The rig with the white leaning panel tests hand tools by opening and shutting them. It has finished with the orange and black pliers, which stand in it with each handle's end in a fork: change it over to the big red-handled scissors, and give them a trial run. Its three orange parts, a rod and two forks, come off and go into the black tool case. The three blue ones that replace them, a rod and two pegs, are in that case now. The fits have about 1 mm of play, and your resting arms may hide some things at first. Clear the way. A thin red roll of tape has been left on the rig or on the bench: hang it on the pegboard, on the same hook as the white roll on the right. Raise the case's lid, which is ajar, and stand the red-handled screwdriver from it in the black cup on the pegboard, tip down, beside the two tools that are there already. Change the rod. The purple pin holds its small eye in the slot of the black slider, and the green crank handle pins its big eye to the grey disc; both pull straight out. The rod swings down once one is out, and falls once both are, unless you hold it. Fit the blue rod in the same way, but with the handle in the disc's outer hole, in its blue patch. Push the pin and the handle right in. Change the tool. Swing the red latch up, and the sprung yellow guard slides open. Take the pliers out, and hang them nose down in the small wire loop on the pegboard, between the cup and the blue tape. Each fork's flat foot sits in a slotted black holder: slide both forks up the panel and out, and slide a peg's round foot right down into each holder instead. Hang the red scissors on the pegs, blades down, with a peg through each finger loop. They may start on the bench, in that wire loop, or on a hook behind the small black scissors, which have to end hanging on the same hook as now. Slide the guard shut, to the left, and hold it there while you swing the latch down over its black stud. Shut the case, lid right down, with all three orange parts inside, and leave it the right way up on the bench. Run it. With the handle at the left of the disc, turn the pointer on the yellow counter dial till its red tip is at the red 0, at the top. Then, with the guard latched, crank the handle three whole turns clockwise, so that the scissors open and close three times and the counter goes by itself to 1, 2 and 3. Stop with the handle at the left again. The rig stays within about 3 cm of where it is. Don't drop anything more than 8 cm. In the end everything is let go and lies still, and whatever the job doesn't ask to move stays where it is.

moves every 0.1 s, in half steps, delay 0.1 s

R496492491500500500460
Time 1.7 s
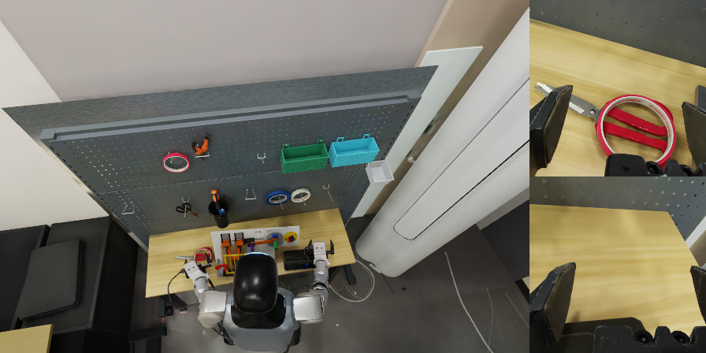C555 R565808378515531594597479491083e546764302 L422811358467530589594502534083e452771283

R495484482500500500460
R486468461498498504460
R482460447496498508460
R475468413483494518462
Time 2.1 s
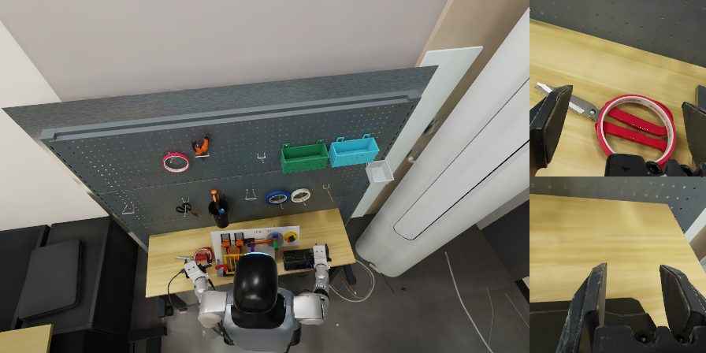C555 R565807371515535593597479492029e547766292 L422811358467530589594502534083e452771283

R471480392473490525479
R470494387470488530500
R473502398471488529500
R478528431480492521500
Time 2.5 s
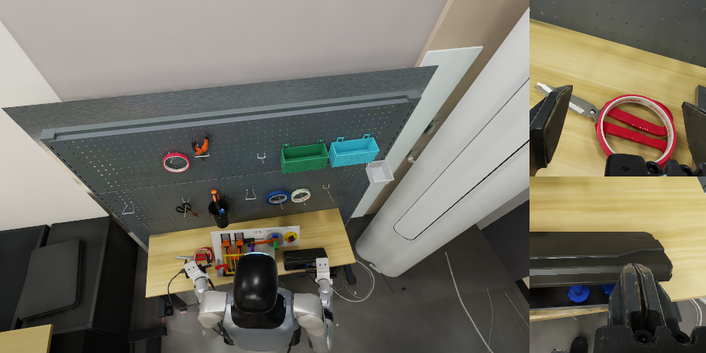C555 R560807351504551586600492500000e547763272 L422811358467530589594502534083e452771283

R484552458487494513500
R490564485494498506500
R492568491
R496552493
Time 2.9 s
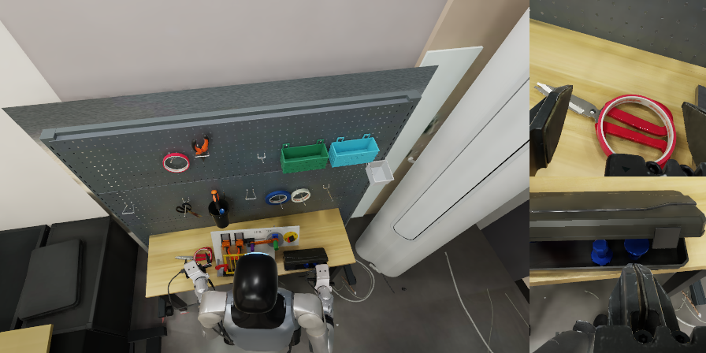C555 R557814346496557582600501504000e547762270 L422811358467530589594502534083e452771283

R498540489
R502522489
R503512491
R503506491
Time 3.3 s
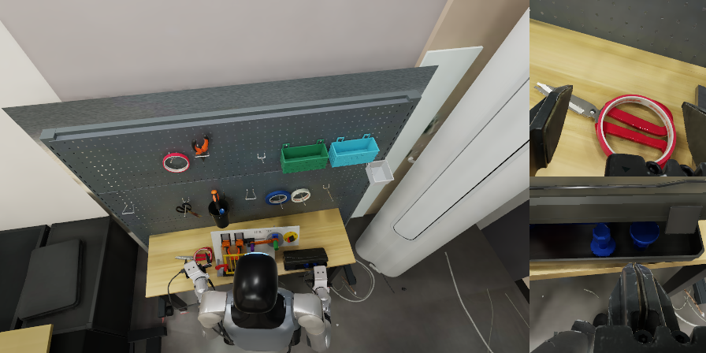C555 R556820346497557582600500504000e545764274 L422811358467530589594502534083e452771283

R503504493
R503502493
R503502493
R503502493
R503502493
R503502493
R503502493
R503502493
R503502493
R501502494
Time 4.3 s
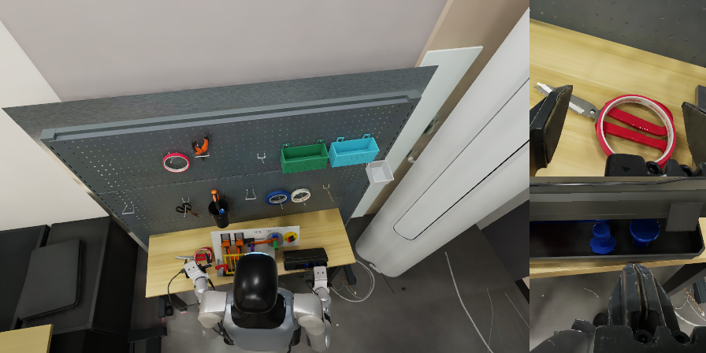C555 R556821345497557582600500504000e545764274 L422811358467530589594502534083e452771283

hold
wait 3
R497498507
R493496514
R490496524
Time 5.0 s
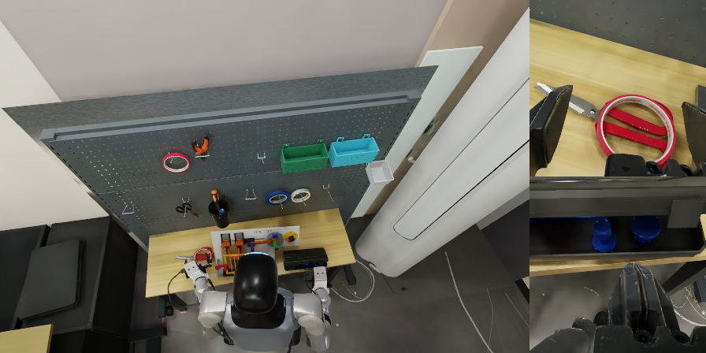C555 R555821345497558582600501504000e545764274 L422811358467530589594502534083e452771283

R487496531
R489498541499500503500
R492498549498502504500
R501480548497510517500
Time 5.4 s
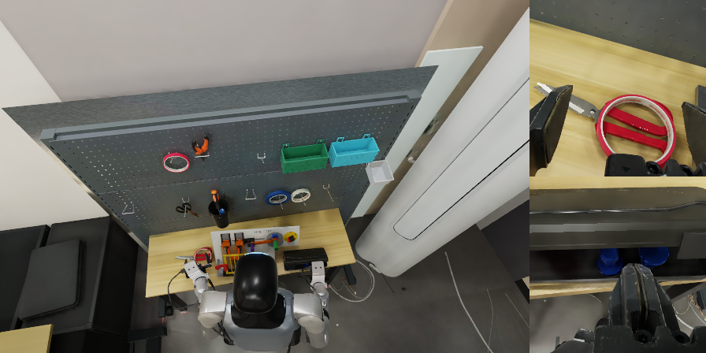C555 R554819352496557582600501504000e545765277 L422811358467530589594502534083e452771283

R510462539495520528500
R515448558500526536500
R514448575501528538500
R516468581501528540500
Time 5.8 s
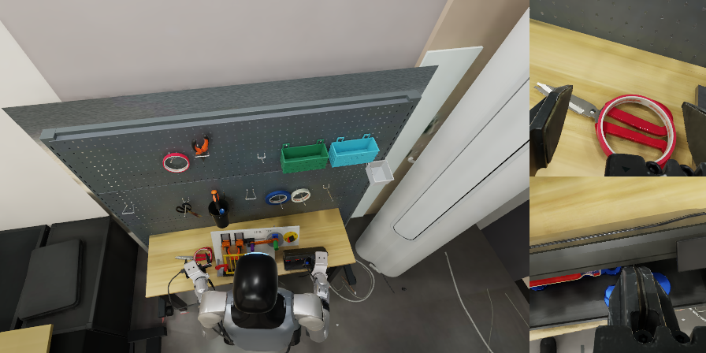C555 R554814360496558581598516493000e545766283 L422811358467530589594502534083e452771283

R516486578497530543500
R512506572498524533500
R506518566496516522500
R501526552498508511500
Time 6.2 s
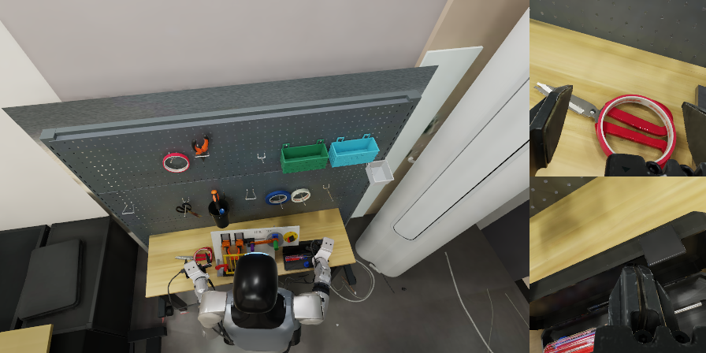C555 R556811374496558581591536479000e545766296 L422811358467530589594502534083e452771283

R500526543499504506500
R504516524
R505506511
R504474471498496494500
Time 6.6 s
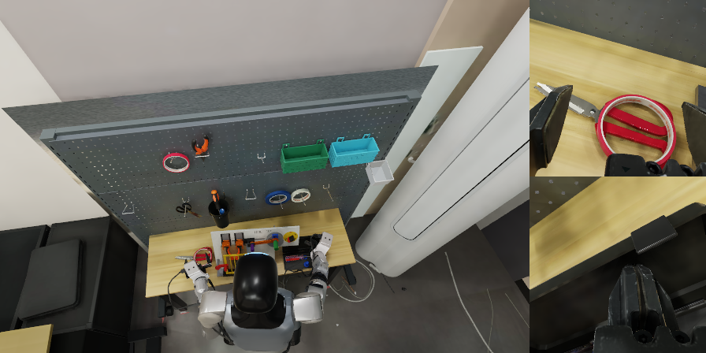C555 R556816380496559581588540475000e545764304 L422811358467530589594502534083e452771283

R501448437495490489500
R482430423486472476500
R460426430477456465500
R463442434472454461500
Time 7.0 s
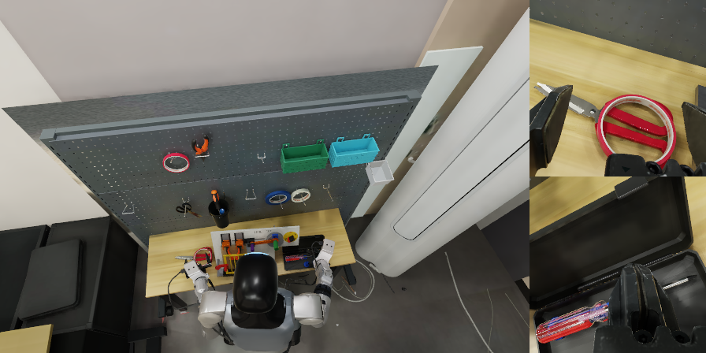C555 R557811367496566575594529479000e547766292 L422811358467530589594502534083e452771283

R460456437472456466500
R468470449477466472500
R475476456480472477500
R483484471484480484500
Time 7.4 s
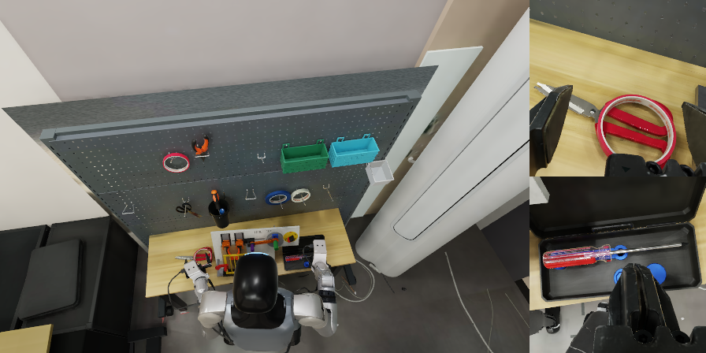C555 R551804356494578562600508500000e553764285 L422811358467530589594502534083e452771283

R490488478489486488500
R495494489496492493500
R498494497
hold
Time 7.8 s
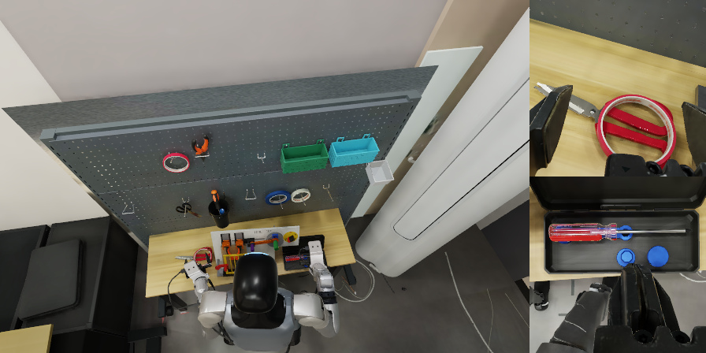C555 R550803352495582556600502507000e554763285 L422811358467530589594502534083e452771283

R502496503
R502496503
R502498503
R501498504
R501498504
R502498503
R502498503
R502496503
R502496503
R502498503
R498500504498494494531
R493502504499486488531
R486510507499468477521
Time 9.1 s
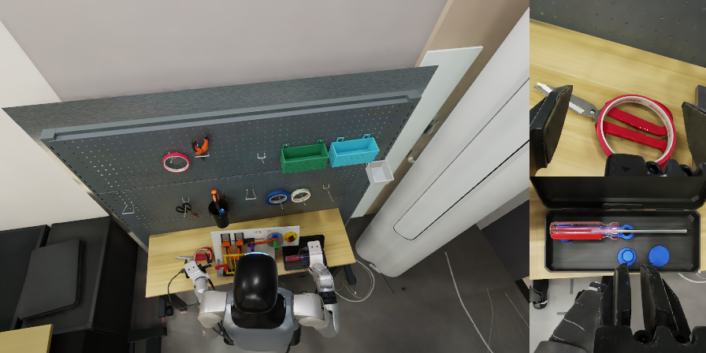C555 R549803352494583556600500510017e555762285 L422811358467530589594502534083e452771283

R481516511501456466500
R475530509499436452500
R470540508498424446500
R470548506498418439500
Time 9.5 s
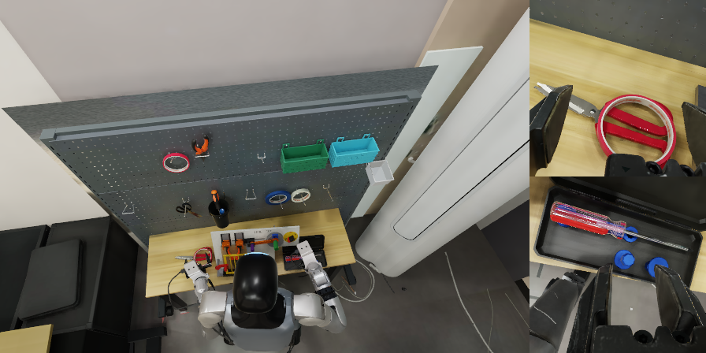C555 R546806353497584554590479538029e560759289 L422811358467530589594502534083e452771283

R468554502497416437500
R467552501497418437500
R465546502497420437500
R465534502495430443500
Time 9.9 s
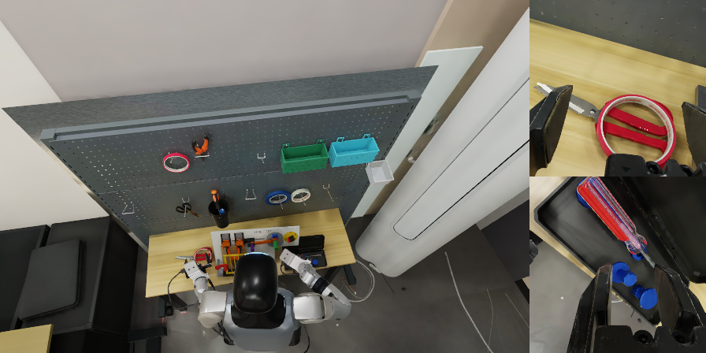C555 R539814355500585552549455574029e562755299 L422811358467530589594502534083e452771283

R469526501495438446500
R475516502497450456500
R482512505497460463500
R490506507499472474500
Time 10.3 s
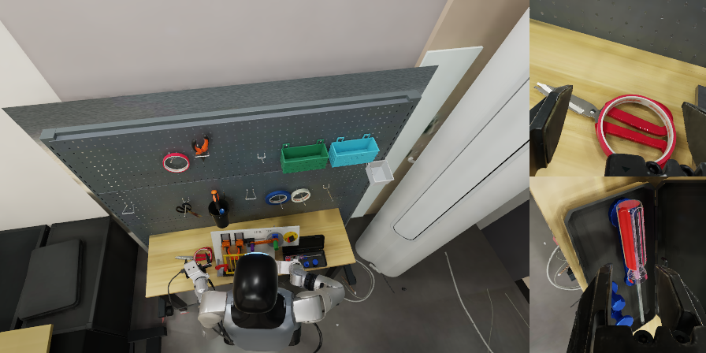C555 R532818355504586551505449586029e558755310 L422811358467530589594502534083e452771283

R492500510501482480500
R501498509502492489500
R502496511503496493500
R506494513
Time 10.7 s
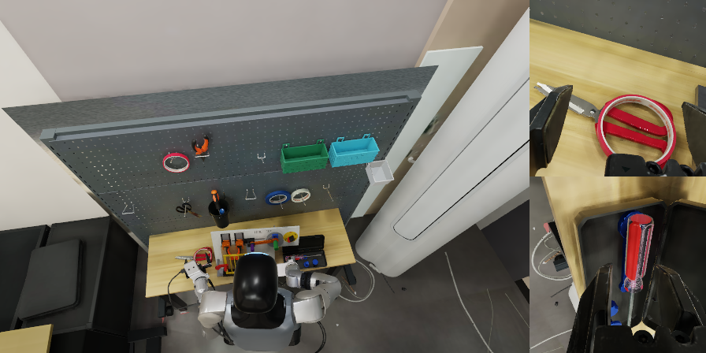C555 R529819354507586550491451586029e556755313 L422811358467530589594502534083e452771283

R507492514
R506492516
R506492516
R506492516
R506492516
R506492516
R506492516
R506492516
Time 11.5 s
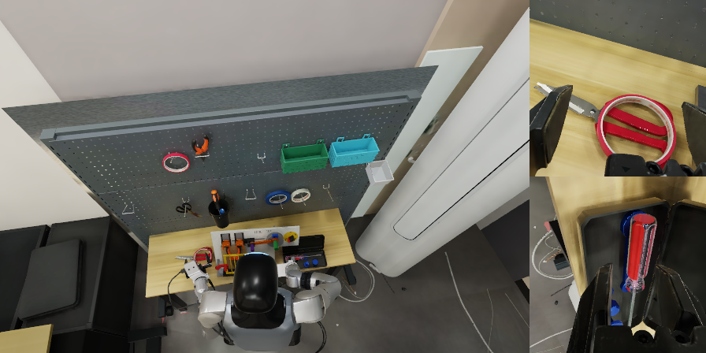C555 R530819354507586550490451587029e556755313 L422811358467530589594502534083e452771283

R505494511
R505494511
R505494511
R505494511
R505494511
R505494511
R505494511
R504496507
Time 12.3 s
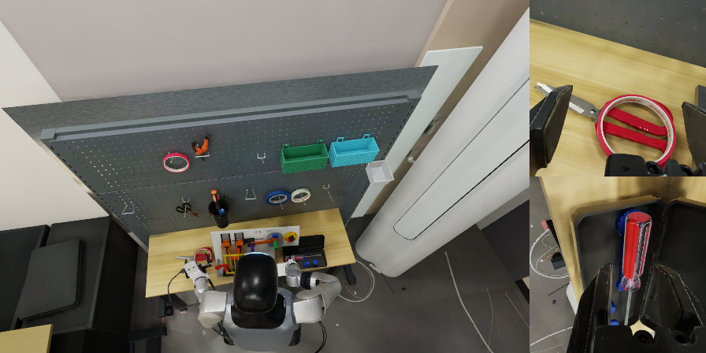C555 R530818355507586551490450586029e556754313 L422811358467530589594502534083e452771283

R503496505
R502498503
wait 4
R503506508
R504514514
R503526522
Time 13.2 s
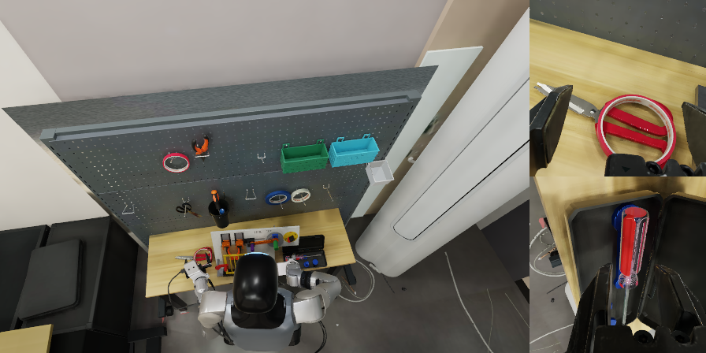C555 R531819356509585551490450586029e555754314 L422811358467530589594502534083e452771283

R500534524
R500538524
R502536521
R501528516
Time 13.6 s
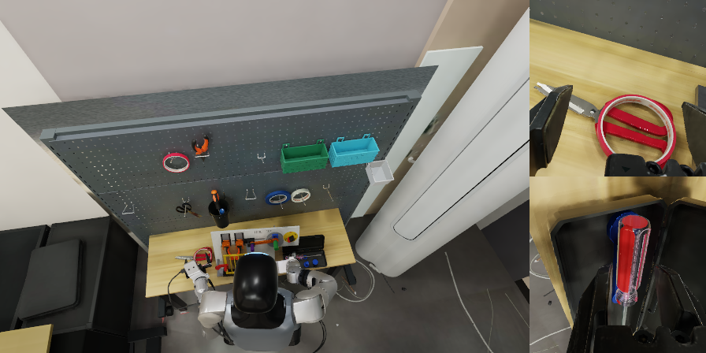C555 R532824360508585552489449586029e552756314 L422811358467530589594502534083e452771283

R501520512
R500510507
R497506502
R496502501
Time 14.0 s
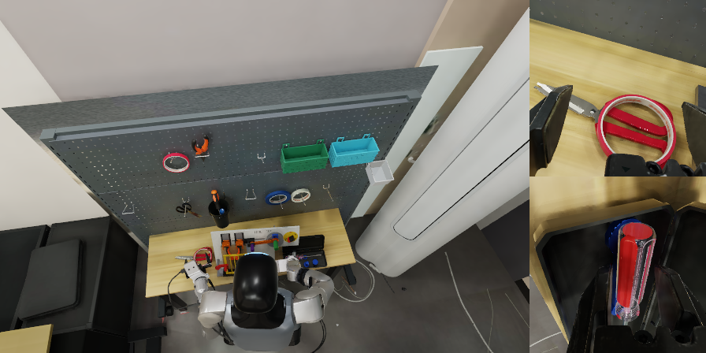C555 R532827362509585552489449586029e550757315 L422811358467530589594502534083e452771283

R496500501
R494500499
R494500499
R494500499
R494500499
R494500499
R496500501
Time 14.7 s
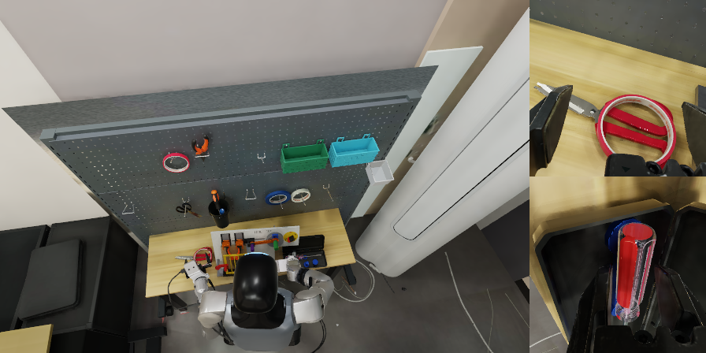C555 R532827362508585552490449586029e550757315 L422811358467530589594502534083e452771283

hold
hold
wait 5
R499502498500498500478 L499502498493500497460
R498502497500498500478 L498506497487500494460
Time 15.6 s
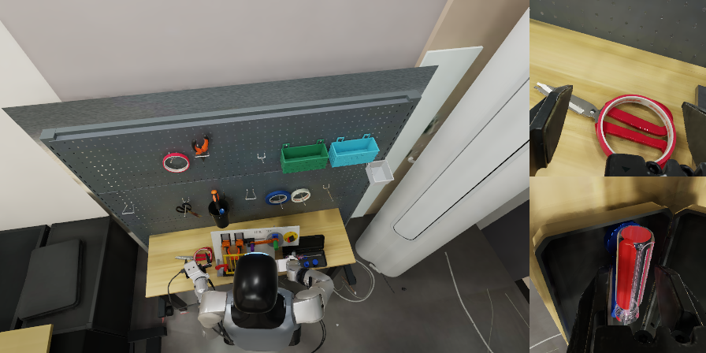C555 R532827362508585552490449586025e550757315 L422811358467531589594502534076e452771283

R498502497500498500487 L495508496473502489460
R501500497500498500487 L495510496464500486474
R499490491500498500487 L494512494459500482486
R499480484 L497514492458500480495
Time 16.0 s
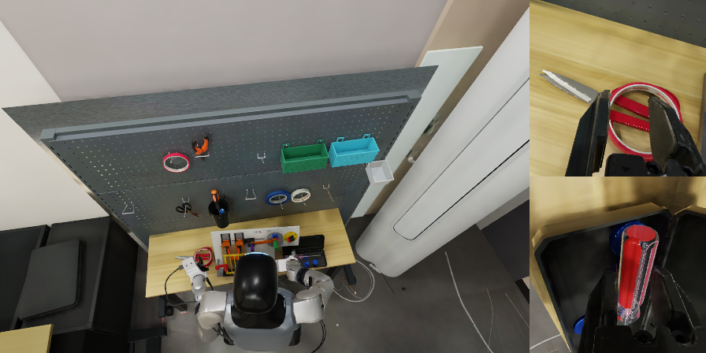C555 R531827362507585552490449585021e550757315 L421812357470546583594502533027e450770281

R498456468 L495516489456500481500
R495436457498500501490 L495514489456500481500
R472426466499498520490 L492514488456500481500
R449428481498494537490 L493514486456500481500
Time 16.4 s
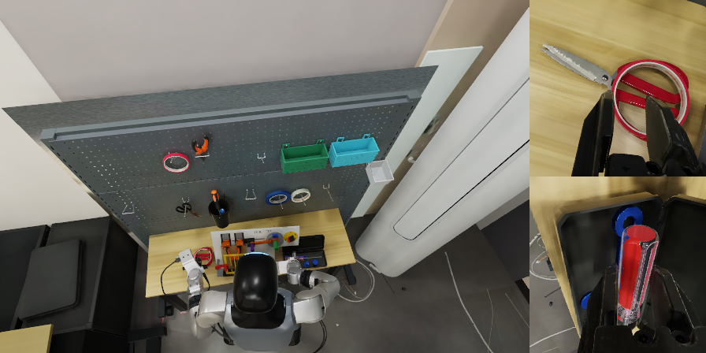C555 R531820358506586551490449586021e556754313 L420815356476569568595501531024e444769284

R416414482500492568490 L493514486459498482500
R394396475499492592490 L494512484460498483500
R391370463504494599490 L494512484469498487500
R392348461509496595490 L494510484477498491500
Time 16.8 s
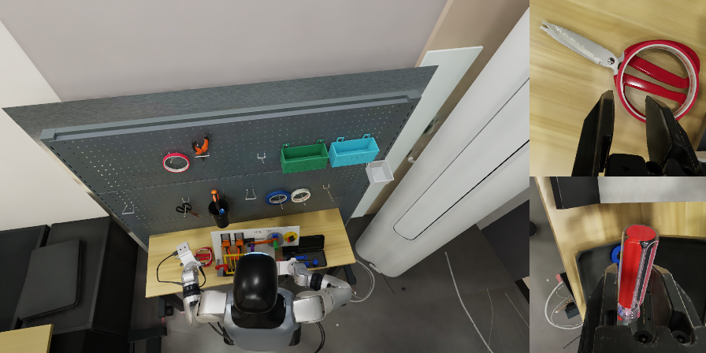C555 R519806352472583549508452587021e564750307 L419816355483585551595500531024e439768292

R402336469511498582490 L496506491488498493500
R409332479512498572490 L496502498495498496500
R414334497511500560490
R421340507508504552490 L497496502
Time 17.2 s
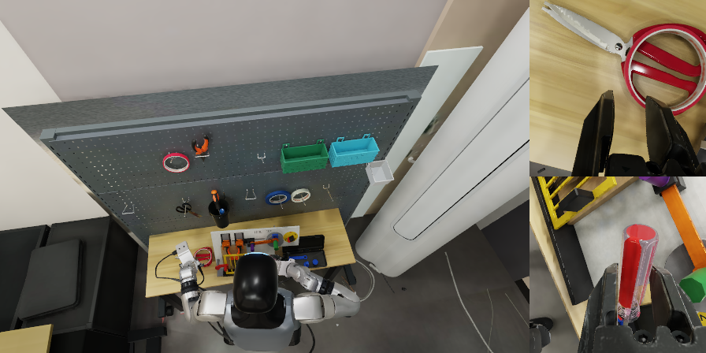C555 R502780347438558552530456585021e567749301 L419818353486589543595500531024e438767295

R423348525506504544490 L498494504
R431360534503506537490 L496494505
R434374549500506529490 L496494505
R437384557497508524490 L496494505
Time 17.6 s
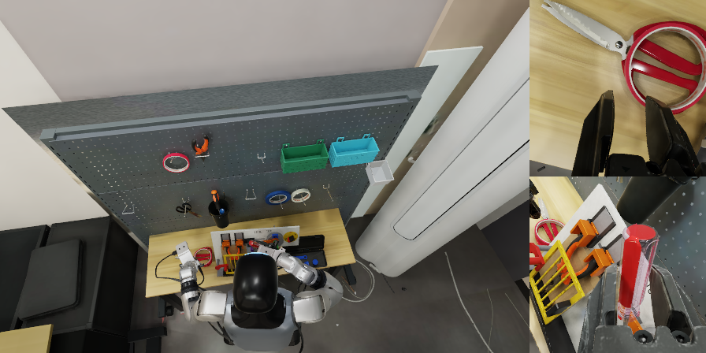C555 R486751352424535555542462582021e555754313 L419818353486589543595500531024e438767295

R441394573495510521490 L496494505
R439398582493512522490e417438577 L496494505
R438400590494514523490e433426562 L496494505
R429400591493510526490 L497494507
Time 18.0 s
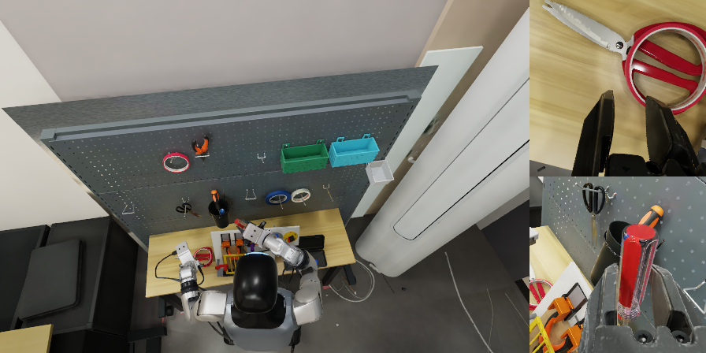C555 R473730364423523559551467580021e536747330 L419818353486589543595500531024e438767295

R424400595493512529490 L498496504
R428402601495514528490
R431416592493516529490
R438430583491518530490
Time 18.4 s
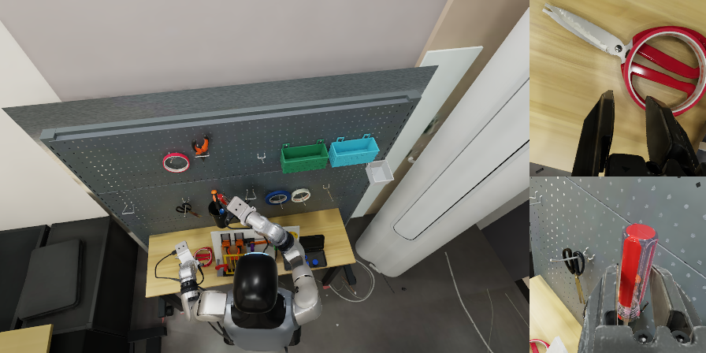C555 R459711379423512562559479578021e523734336 L418817353486589544595499531024e438767295

R457466548488522532490
R475494517488524532490
R494506492492518524490
R502500482499512517490
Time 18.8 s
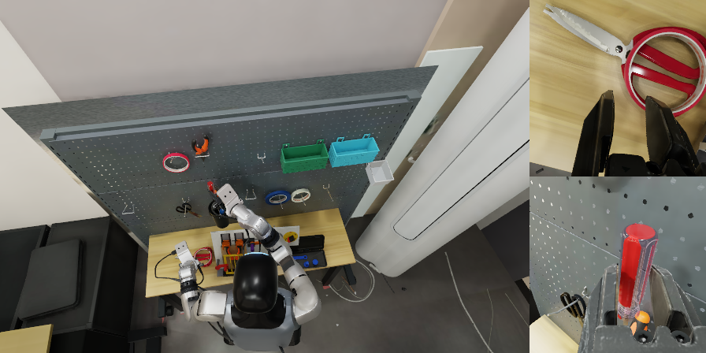C555 R450708386429506570570497571021e513730334 L418817353486589544595499532024e438767295

R507490486504506509490
R501490487505502504490
R498488494
R498492494
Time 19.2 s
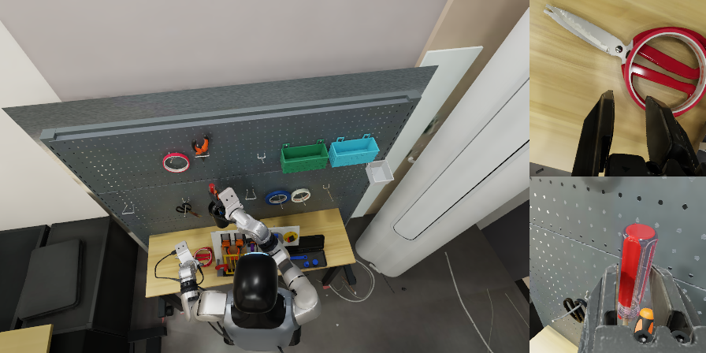C555 R451709385432502573573502568021e512734332 L418817353486589544595499532024e438767295

R497494495
R496492493
R496492493
R496492493
R497492495
R496492493
R497494495
R497494495
R497492495
R498492494
R498494494
R498500497 L499510506
R499510498 L498520511
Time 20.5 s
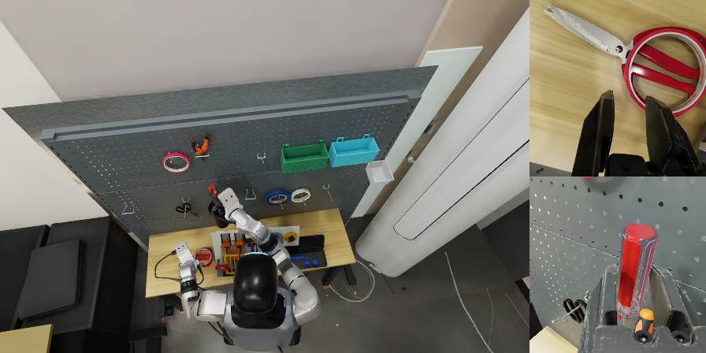C555 R451708384432502573573501568021e512734332 L418818353486589544595499532024e438767295

R497522499504498499490 L495534518
R497530499506498501490 L496542522
R494546502503498498490 L492538517
R492560503501498494490 L494532513
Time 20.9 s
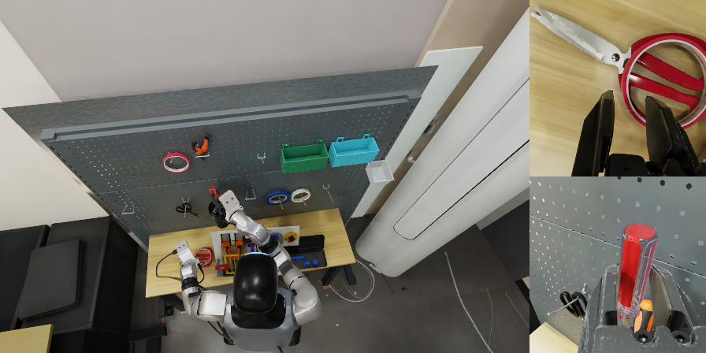C555 R451714385432503574574501568021e513738331 L418823356487589544595498532024e438766299

R490572507497498492490 L495526511
R490578507496498491490 L495522511
R490570507497498492490 L496520508
R489564505497498492490 L496518508
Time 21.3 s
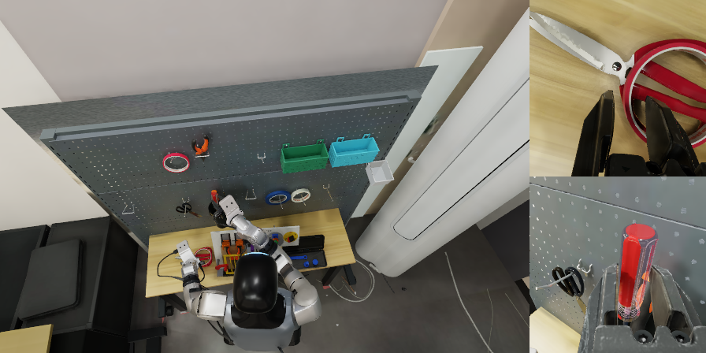C555 R450728387433509573574501568021e514743329 L417827358487589544594498533024e438766302

R489550505497498495490 L497510507
R491544504497500495490 L499504506
R490528499
R489518498501498497490
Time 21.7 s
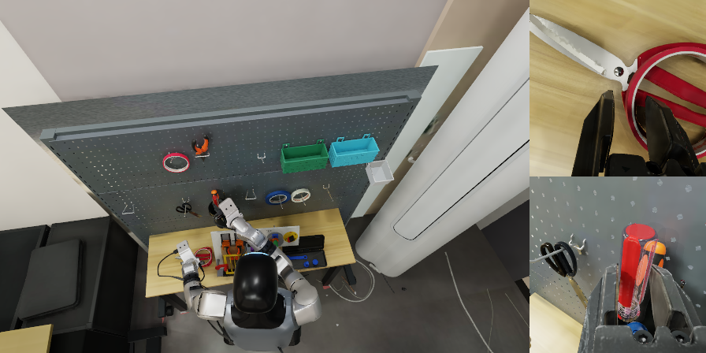C555 R450738389434514574574500567021e514745328 L417829359487589544594498533024e438766304

R492506496
R492500496
R494494494
R494494494
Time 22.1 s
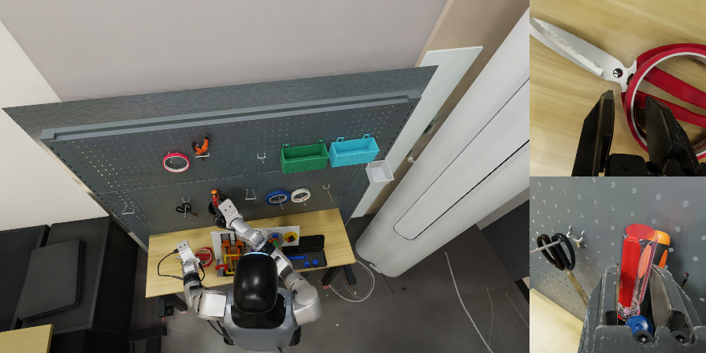C555 R449741389434515574575499567021e514745328 L417829359486589544595499532024e438765304

R494492494
R494492494
R494492494
R494492494
R494492494
R494492494
R495494496
R498494497
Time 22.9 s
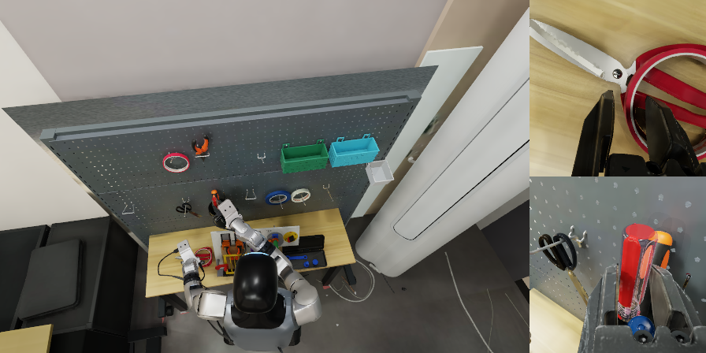C555 R449740389434515573574499567021e514745328 L417829359486589544595499532024e438765304

R499496498
hold
hold
hold
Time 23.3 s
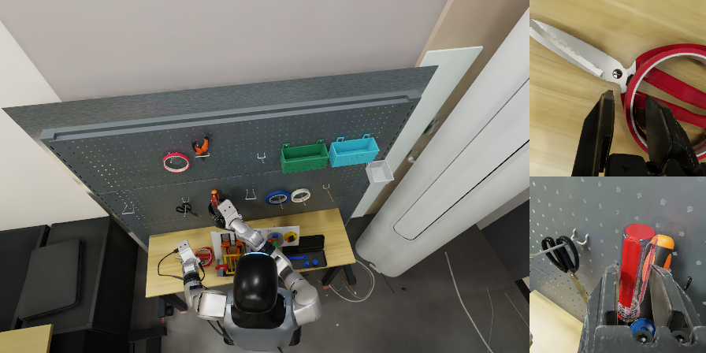C555 R449740388433514573574499568021e514745327 L417829359486589544595499532024e438765304

R500500500500500500515 L499502498501500502476
R500500500500500500515 L499502498501500502476
R500500500500500500512 L499502498499500503489
L501502497498500501495
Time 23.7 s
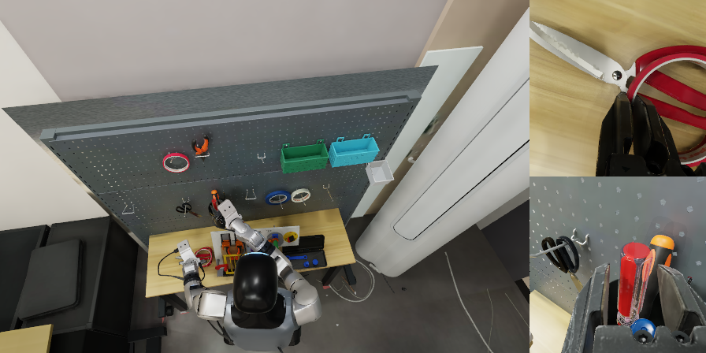C555 R449739388433514573574499568034e514745327 L417829360486588545595500531006e438766304

R507498493 L501488494498500501495
R514494486 L501476494500500500495
R537490461 L502442496502500496495
R557486445 L501412502506500494495
